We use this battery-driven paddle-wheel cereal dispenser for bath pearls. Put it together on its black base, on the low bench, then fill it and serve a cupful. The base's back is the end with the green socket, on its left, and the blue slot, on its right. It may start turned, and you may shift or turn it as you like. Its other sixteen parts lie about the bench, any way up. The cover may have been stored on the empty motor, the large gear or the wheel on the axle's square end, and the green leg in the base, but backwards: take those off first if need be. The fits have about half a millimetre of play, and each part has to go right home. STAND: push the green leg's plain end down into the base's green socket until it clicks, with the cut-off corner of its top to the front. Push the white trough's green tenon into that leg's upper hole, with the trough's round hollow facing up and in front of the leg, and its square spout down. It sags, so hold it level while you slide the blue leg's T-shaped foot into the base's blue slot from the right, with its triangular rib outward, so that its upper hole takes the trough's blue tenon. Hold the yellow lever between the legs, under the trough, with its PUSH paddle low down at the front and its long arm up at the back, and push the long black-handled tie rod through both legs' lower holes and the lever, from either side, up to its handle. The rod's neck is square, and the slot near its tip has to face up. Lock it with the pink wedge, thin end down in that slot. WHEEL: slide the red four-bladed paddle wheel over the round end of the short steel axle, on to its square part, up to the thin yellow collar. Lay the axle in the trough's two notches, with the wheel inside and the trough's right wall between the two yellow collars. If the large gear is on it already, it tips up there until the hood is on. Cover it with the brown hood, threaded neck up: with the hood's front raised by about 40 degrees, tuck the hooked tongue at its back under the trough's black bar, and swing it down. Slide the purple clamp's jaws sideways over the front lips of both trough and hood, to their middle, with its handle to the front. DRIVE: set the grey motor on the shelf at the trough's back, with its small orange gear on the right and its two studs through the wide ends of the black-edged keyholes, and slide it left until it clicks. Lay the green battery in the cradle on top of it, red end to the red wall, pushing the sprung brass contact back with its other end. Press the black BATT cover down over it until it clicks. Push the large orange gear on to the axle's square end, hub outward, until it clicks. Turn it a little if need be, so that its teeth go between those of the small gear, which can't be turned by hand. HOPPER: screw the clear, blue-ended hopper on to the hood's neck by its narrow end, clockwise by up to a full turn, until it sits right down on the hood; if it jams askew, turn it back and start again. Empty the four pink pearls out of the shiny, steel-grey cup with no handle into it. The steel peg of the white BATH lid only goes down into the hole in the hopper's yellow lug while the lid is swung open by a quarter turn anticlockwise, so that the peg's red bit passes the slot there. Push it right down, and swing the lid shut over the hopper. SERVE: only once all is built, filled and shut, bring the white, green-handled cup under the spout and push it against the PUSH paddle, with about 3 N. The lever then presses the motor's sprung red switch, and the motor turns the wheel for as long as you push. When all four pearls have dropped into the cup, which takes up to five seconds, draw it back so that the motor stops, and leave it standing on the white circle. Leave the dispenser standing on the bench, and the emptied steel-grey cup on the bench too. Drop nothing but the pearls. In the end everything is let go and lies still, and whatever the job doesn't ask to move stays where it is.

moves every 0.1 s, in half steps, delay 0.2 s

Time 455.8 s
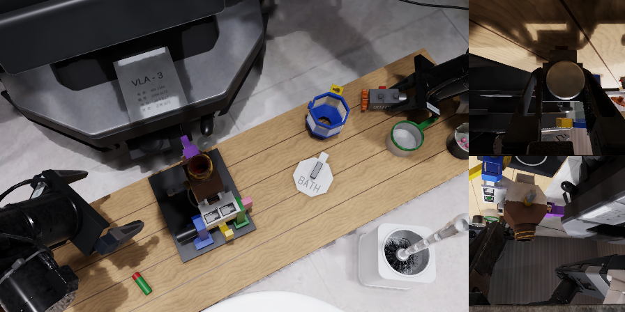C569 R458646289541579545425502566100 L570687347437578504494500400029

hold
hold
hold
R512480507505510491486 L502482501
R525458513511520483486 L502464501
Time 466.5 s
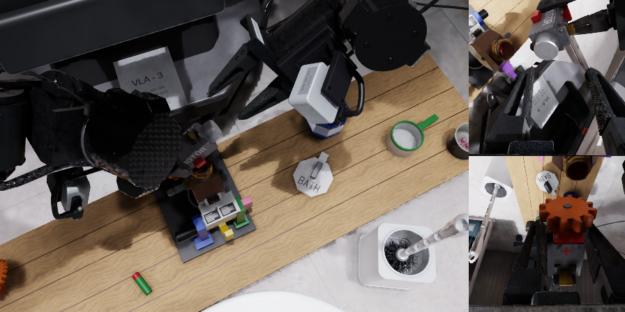C569 R483625296541591511451511586029 L496612307428559463433427516044

L496488494548460509505
L495488496546458508500
L495488496544458507500
L492488497542456507500
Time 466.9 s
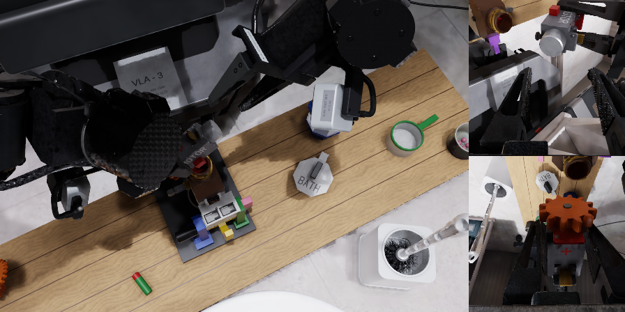C569 R483625296540591511451511586029 L497611306435568467440427468048

L493490495543454505500
L492490497540454506500
L493490495537452505500
L494492498535450504500
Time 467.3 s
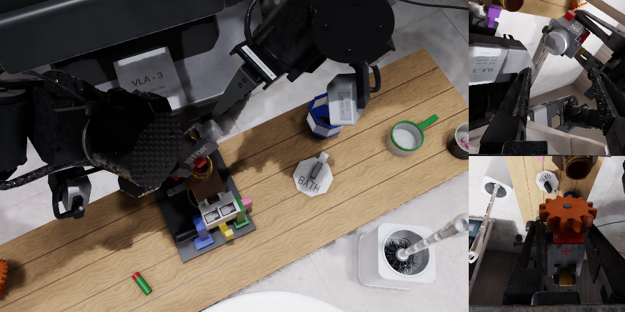C569 R483625296541591511451511586029 L497610306444577469461442428048

L492492499535448504500
L492492499531446503500
L491492497529446502500
L492492499526444503500
